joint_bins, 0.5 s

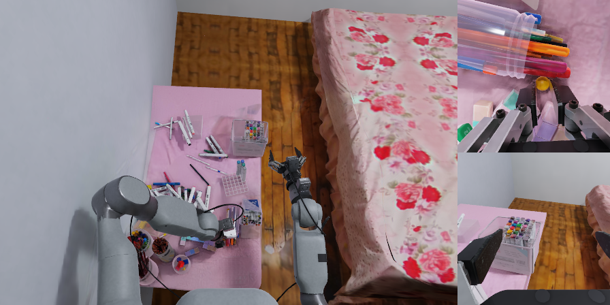R joints -57 80 32 97 7 -25 -10, 663 -217 283, 96 14 -26, 15 -99 1, 100. L joints -24 -76 113 -93 -87 24 -5, 355 23 13, 3 -17 -99, -98 -20 1, 15. Camera 77 -4 1336, 47 0 -88, 1 -100 0

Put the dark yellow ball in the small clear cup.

128 128 128 128 128 128 128 255 100 139 128 96 123 140 126 20
